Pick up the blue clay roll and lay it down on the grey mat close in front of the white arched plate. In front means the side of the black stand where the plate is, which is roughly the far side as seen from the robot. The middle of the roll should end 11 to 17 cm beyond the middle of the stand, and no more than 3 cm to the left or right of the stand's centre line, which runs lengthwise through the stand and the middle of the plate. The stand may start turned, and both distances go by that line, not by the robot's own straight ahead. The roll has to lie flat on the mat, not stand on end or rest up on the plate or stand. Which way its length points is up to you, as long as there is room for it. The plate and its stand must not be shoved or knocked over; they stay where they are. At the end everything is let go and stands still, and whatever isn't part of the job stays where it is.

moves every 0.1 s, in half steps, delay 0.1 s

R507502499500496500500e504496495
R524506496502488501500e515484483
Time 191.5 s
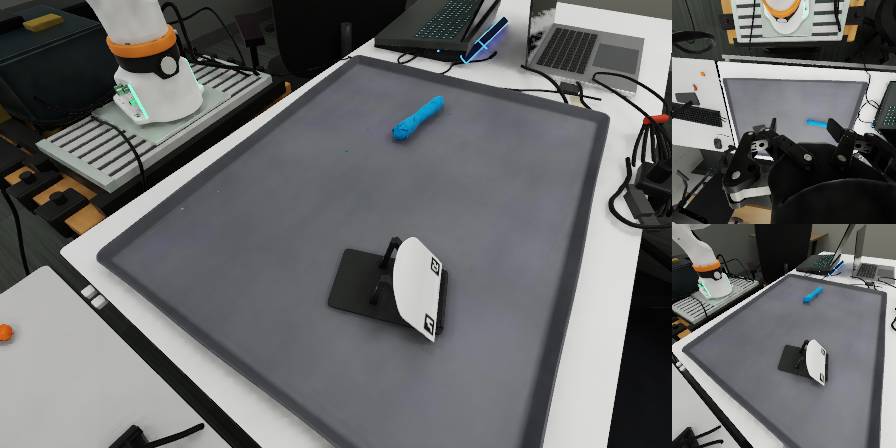C551 R468508403500599487554511583088e359455456

R553514492504474502500e534468465
R587526488508458502500e559448441
R620540485512444503500e588432420
R647556483514432504500e619424401
R671576483515422505500e650424387
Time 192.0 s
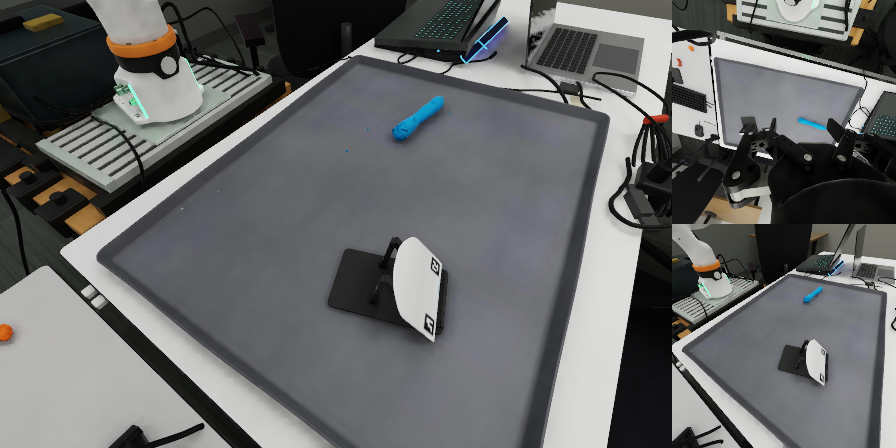C551 R482514402503599490531509595088e369449448

R685600487514416507500e677432382
R692624491513412506500e698448383
R692648495510412507500e715470391
R685666501508412506500e724494404
R670680505504414506500e723516421
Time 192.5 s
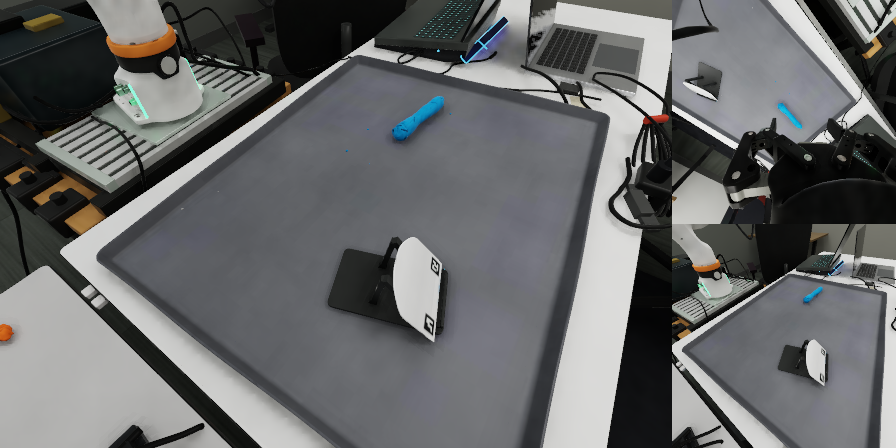C551 R513538402504600500477501597088e397441431

R654686506500418504500e714538439
R633682508498422504500e696552455
R611670508496430503500e674562469
R590648505495440502500e644562481
R571616500495452502500e611556490
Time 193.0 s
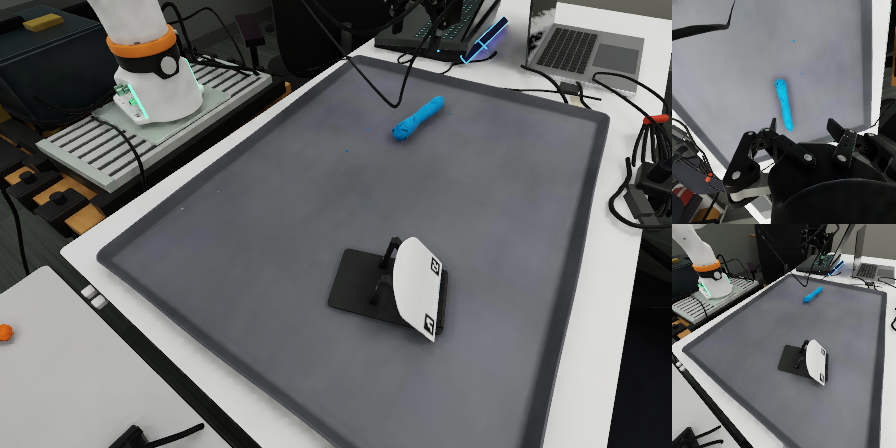C551 R534573406500600503435498576088e429447422

R551574495494466499500e575540496
R537534491494480499500e542524500
R526504488495488497500
R519490487495492497500
R515486487496494498500
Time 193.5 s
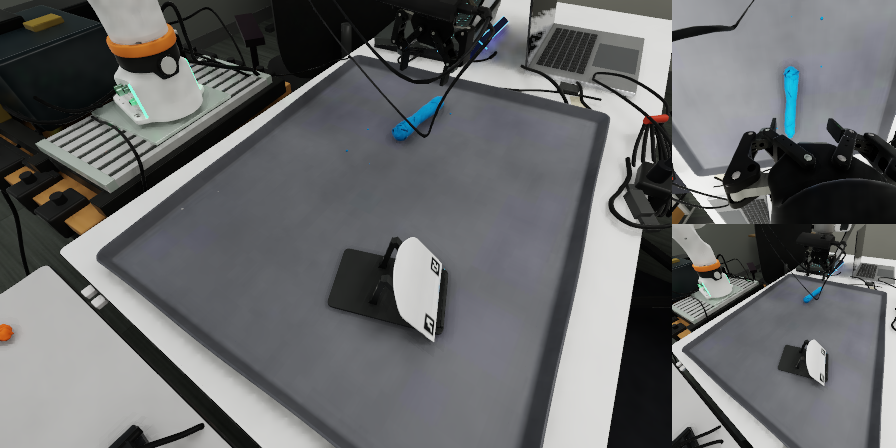C551 R539584407499600502426498567088e441453421

R512490488496496498500
R510492489
R506494492
R504496495
hold
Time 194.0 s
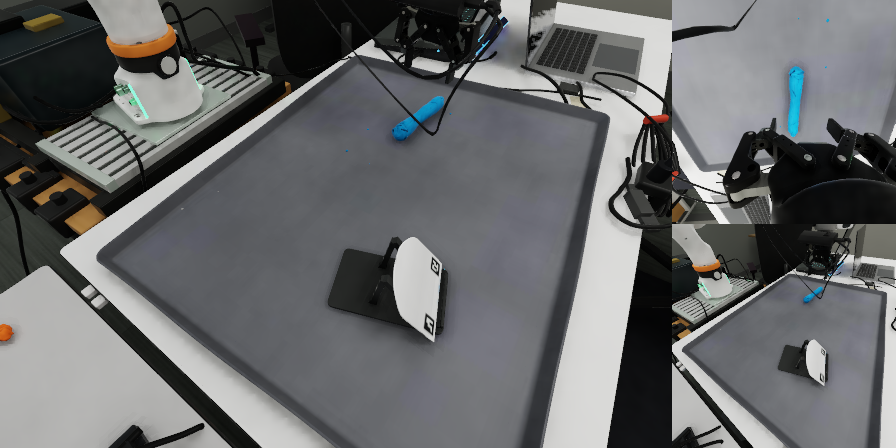C551 R541582406500600500425500566088e441453421

hold
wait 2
R503532499
R508558497
R513576495
R516566494
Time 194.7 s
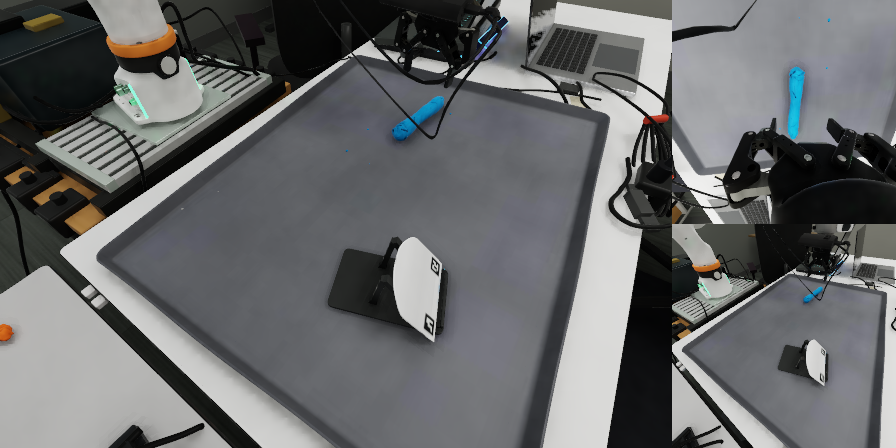C551 R540587406498600500425498566088e444454421

R515560496
R512548497
R512540499
R510534498
R509530500
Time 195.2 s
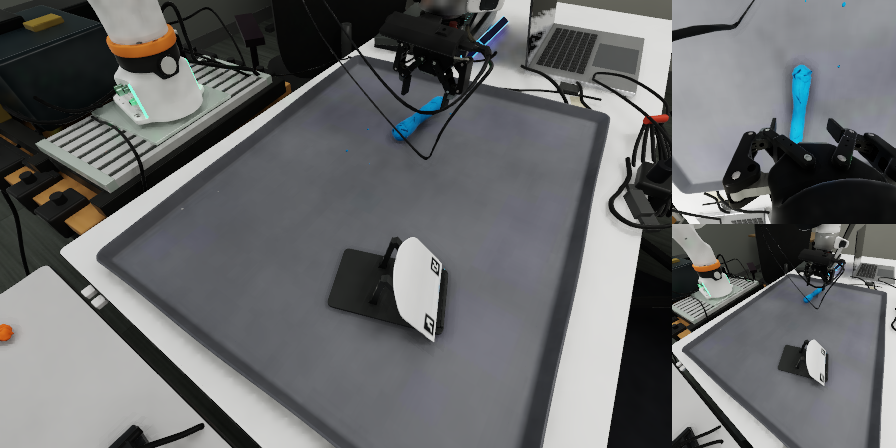C551 R541597405497600500425498566088e450459420

R507526499
R507522499
R507522499
R507520499
R507518499
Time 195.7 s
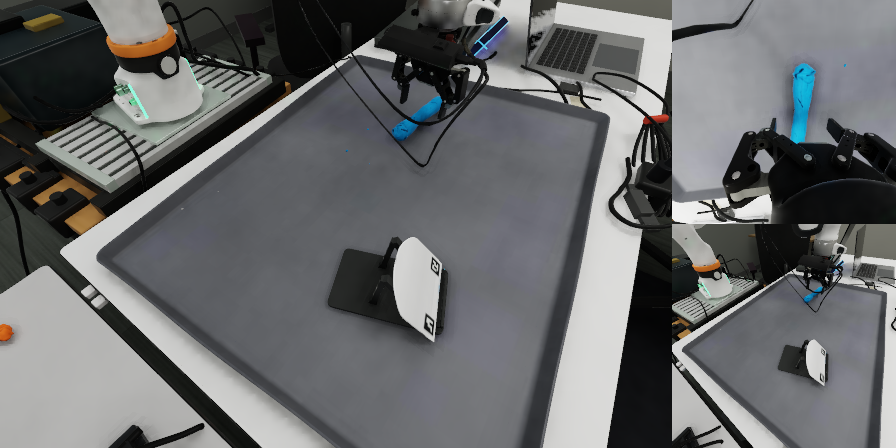C551 R541602405497600500425498566088e452461419

R507512499500502496460
R509508500500502496460
R509504500500502496460
R509502500501502494460
R507502499501502494460
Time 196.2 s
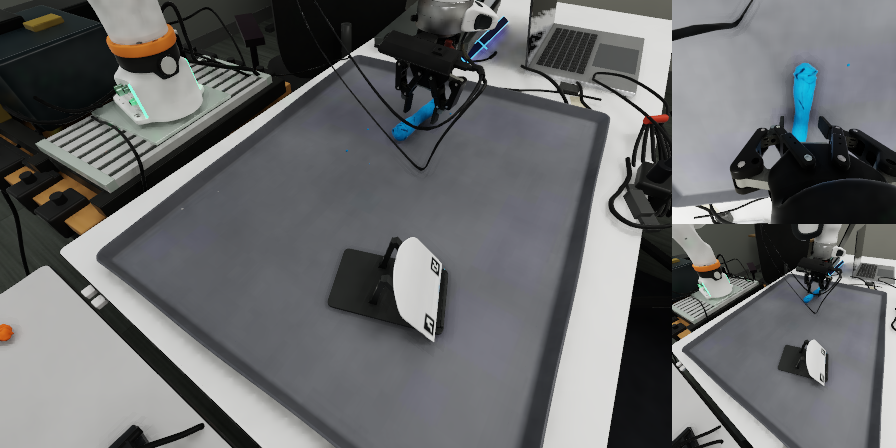C551 R541603405497600500425498566053e453462419

R507502499500502496460
R503502499500502496460
R500502500499502497467
R500502500501502498477
R500500500501502498479
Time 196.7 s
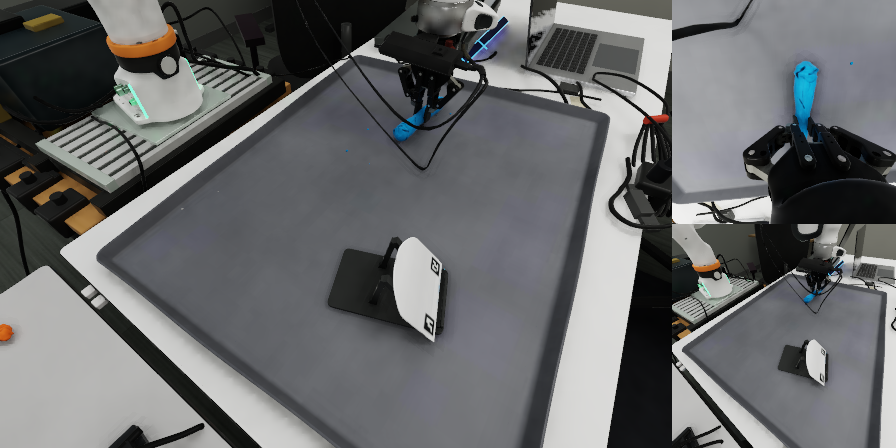C551 R541603405499600500425499566021e453462419

R500500500501502498479
R500500500501502498479
hold
hold
hold
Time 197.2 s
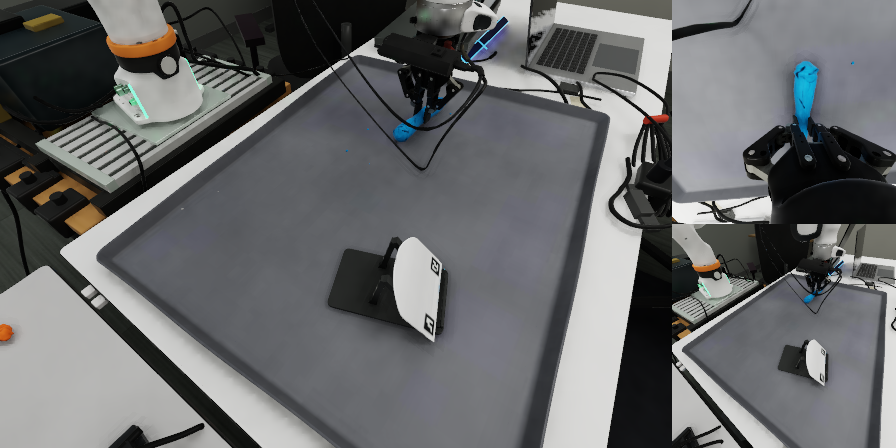C551 R541604405500600500425500566021e453462419

hold
hold
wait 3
R502474486
R506452468500498500490
R509442443500494500490
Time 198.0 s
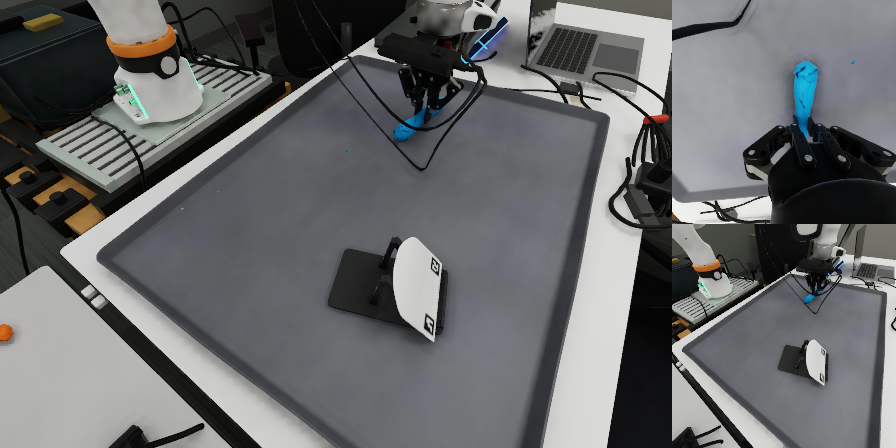C551 R542602404501600500426501567021e452461418

R511438425499490502490
R508440417498488504490
R509450416498486504490
R511458415498486504490
R511464415498486504490
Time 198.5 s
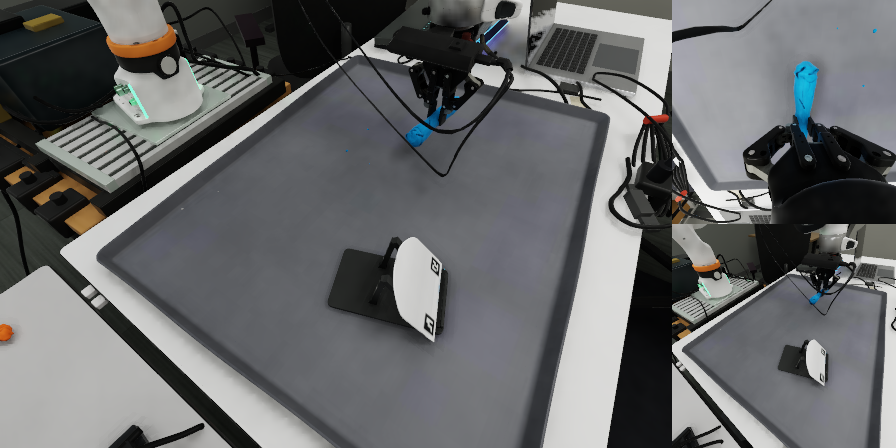C551 R545594387504600499423504564020e450460414

R507474443498488504490
R509480443498488504490
R514486438498486504490
R516486424498486504490
R519488412498486504490
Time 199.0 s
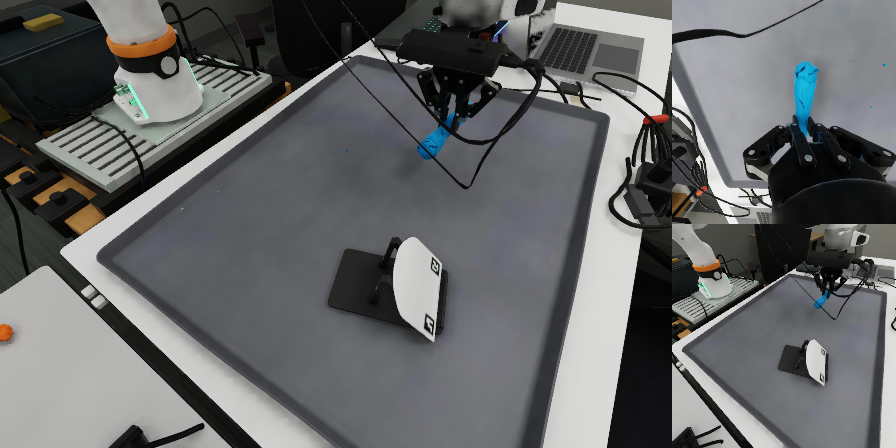C551 R547590373506600497421507560020e449461409

R520492406498486504490
R522494406498486504490
R521496408499486502490
R522496411499486502490
R521498413499486502490
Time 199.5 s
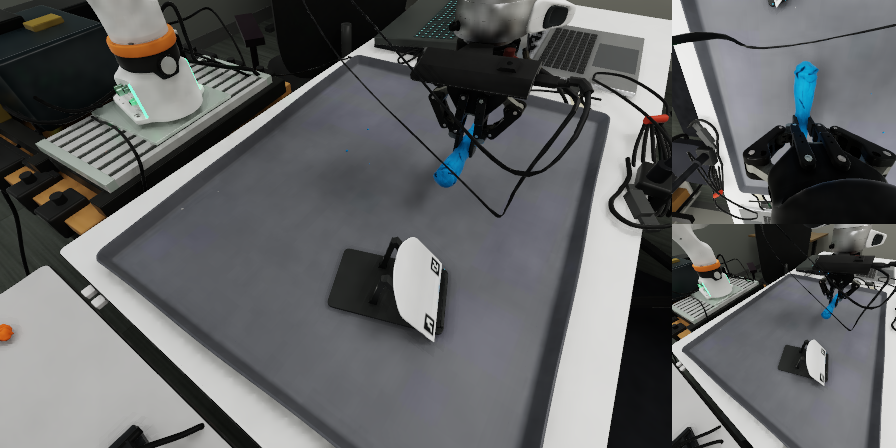C551 R549588354509599495418510556020e451464403

R521500413499486502490
R521502413500486500490
R521502413502486501490
R518506411502486501490
R517506413502486501490
